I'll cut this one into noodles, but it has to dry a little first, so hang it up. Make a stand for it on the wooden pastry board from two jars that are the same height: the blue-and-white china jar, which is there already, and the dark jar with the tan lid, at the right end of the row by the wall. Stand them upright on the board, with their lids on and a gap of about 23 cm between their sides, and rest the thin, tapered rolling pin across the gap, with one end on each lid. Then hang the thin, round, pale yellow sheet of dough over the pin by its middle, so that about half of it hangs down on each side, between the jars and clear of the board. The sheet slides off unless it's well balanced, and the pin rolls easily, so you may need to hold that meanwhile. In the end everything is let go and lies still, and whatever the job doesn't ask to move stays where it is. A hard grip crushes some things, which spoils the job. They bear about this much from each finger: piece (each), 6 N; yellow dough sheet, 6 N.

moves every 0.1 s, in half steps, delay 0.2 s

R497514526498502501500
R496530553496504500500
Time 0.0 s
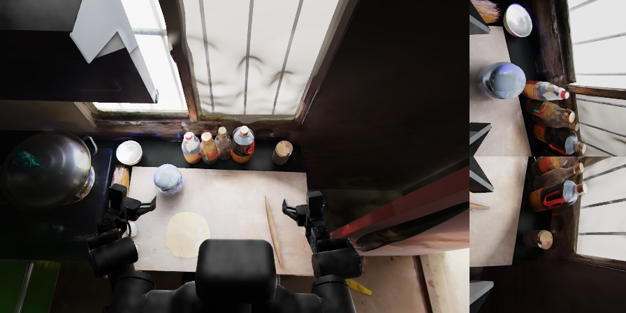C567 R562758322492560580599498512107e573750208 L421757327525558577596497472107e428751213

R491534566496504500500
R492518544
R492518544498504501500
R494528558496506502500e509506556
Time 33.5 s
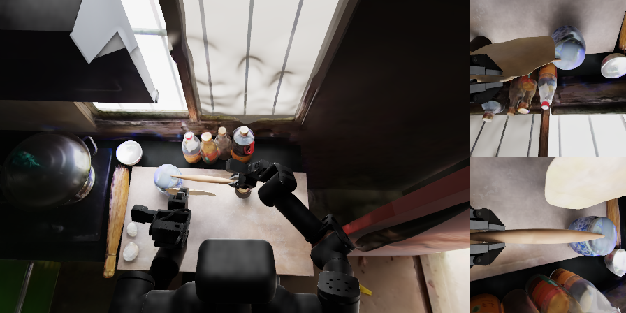C567 R501787343443582507511500599018e578741271 L460744323508567574508425566010e425752218

L506444541514500498500e495506569
L506466526509502500500
L501488511
hold
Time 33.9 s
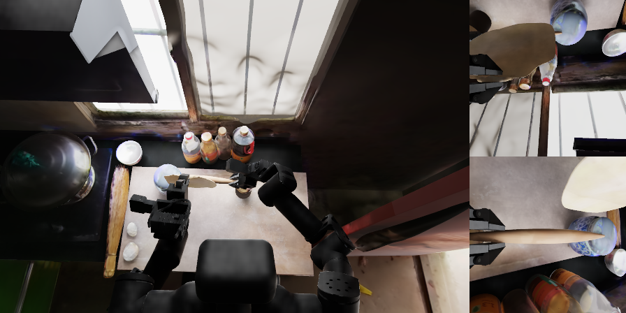C567 R501787343443582507511500599018e578741271 L461733331509559580506419559010e426754229

hold
hold
hold
hold
hold
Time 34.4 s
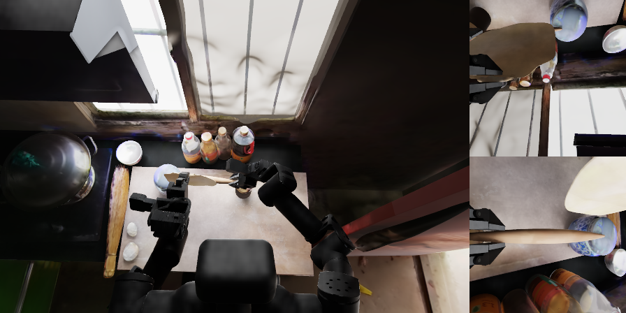C567 R501787343443582507511500599018e578741271 L461732332509558581507419558010e426754231

hold
L508498523498498501500
L516496543
L524490560502496499500
L526492565
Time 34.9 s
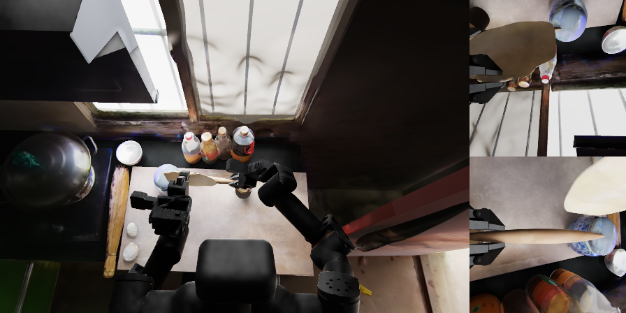C567 R501787343443582507511500599018e578741271 L462733334508559580507420559010e428754234

L526494570e510492577
L522494569e497486579
L514500562
L510510555
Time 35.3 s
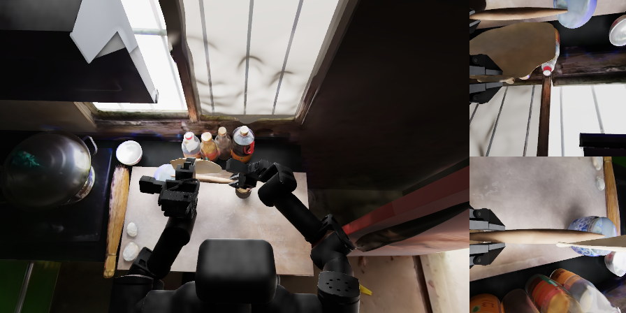C567 R501787343443582507511500599018e578741271 L466732347507559580505420559010e432754246

L509538529
L508560507504498498500e475500479
L508568494e468500471
L507572488499502503500
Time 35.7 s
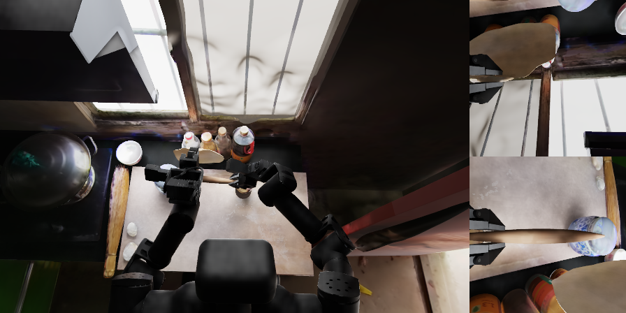C567 R501787343443582507511500599018e578741271 L468736356507557582505418557010e432753251

L506572484
L506580480500500500500
L506580475
L506580471500500500500e481500456
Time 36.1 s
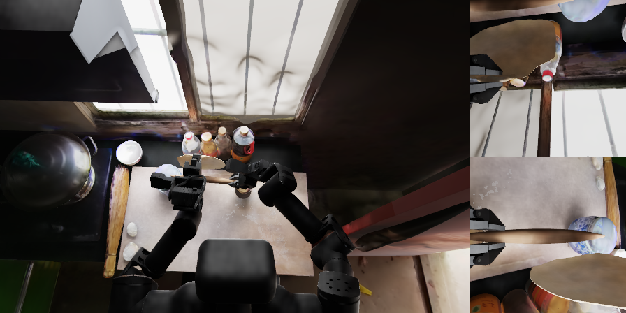C567 R501787343443582507511500599018e578741271 L469749355507555583505417555010e427753244

L505568473e479498466
L504554461501502502500
L502540448
L501530437496500502500
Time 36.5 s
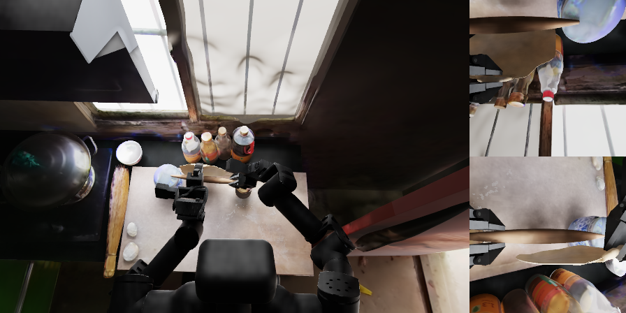C567 R501787343443582507511500599018e578741271 L470763350507554584504416553010e425754236

L503516437494500501500
L504508461495502498500
L502514466488502499500
L497516466485500501500
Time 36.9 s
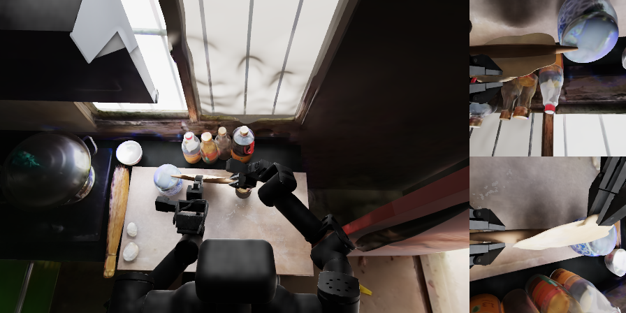C567 R501787343443582507511500599018e578741271 L470767340506555583505417555010e423753227

L497514466486500502500
L499514474489500501500
L500514482491500500500
L500514487494500501500
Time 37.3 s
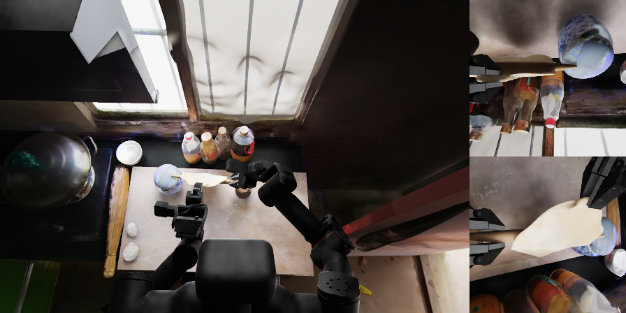C567 R501787343443582507511500599018e578741271 L469771334506563578506422563010e422752224

L501512488496500500500
L501512488
L502512490496502500500
L502512490
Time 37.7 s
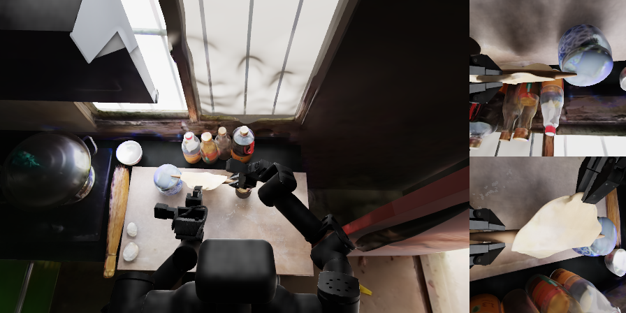C567 R501787343443582507511500599018e578741271 L469773332506566575506424565010e421752223

L500510491496500500500
L500508491
L502504495
L501502497
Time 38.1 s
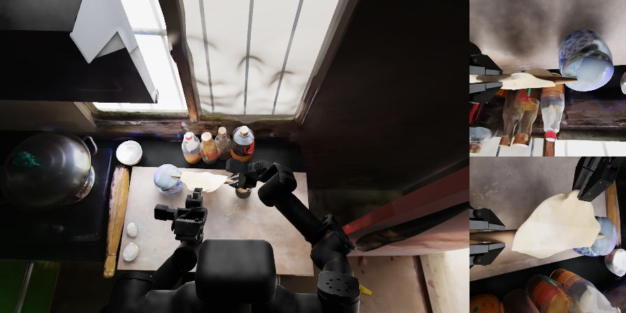C567 R501787343443582507511500599018e578741271 L469775330506567574506426567010e421752222

hold
hold
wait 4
L502526490494500501500
L500550482490500498500
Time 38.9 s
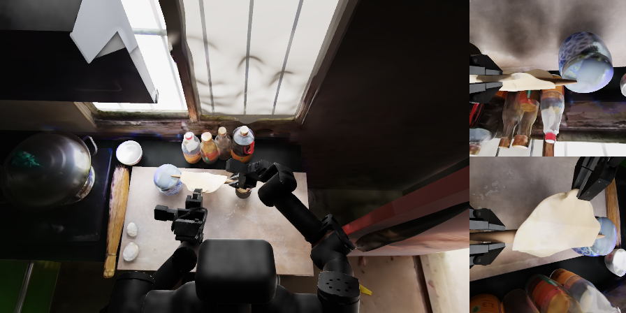C567 R501787343443582507511500599018e578741271 L469775330506568573506426567010e421751222

L499564485492500497500
L495558494
L493548499
L496528500
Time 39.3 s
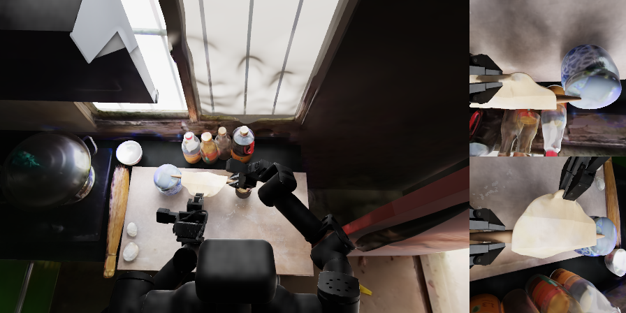C567 R501787343443582507511500599018e578741271 L469784327508571570505429570010e421751220

L498522505
L500522509
L498520510
L498514510
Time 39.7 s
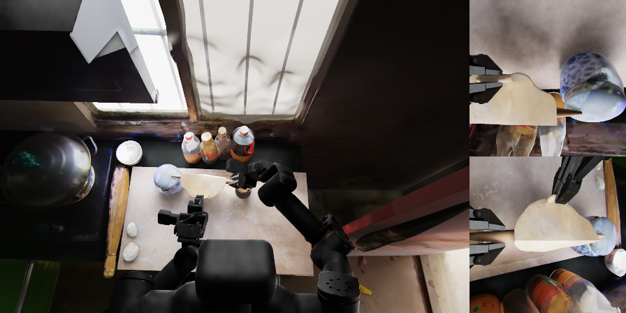C567 R501787343443582507511500599018e578741271 L469791328507571570505430571010e421751220

L498512510
L499510507
L499510507
L499510507
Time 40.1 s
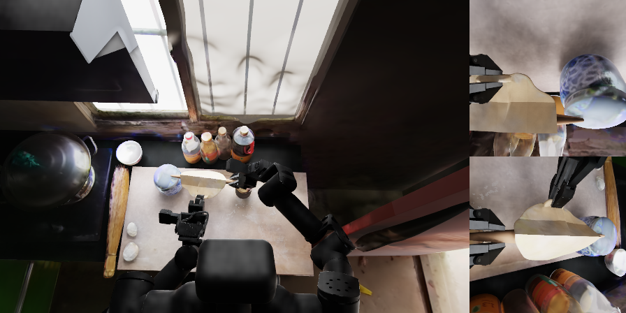C567 R501787343443582507511500599018e578741271 L469794329507571570505430571010e422752220

L499510507
L498506505
L498502505
L498500505e492498506
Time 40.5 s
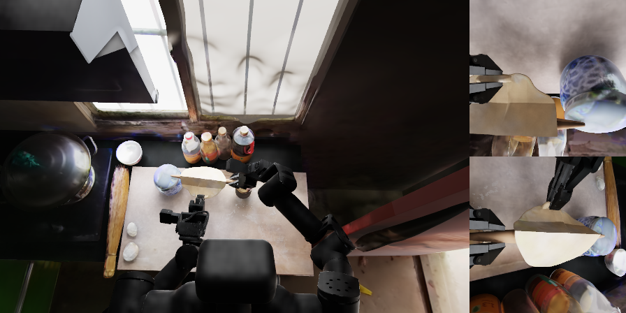C567 R501787343443582507511500599018e578741271 L469796329507571570505430571010e422752221

L497498504e492498506
hold
hold
hold
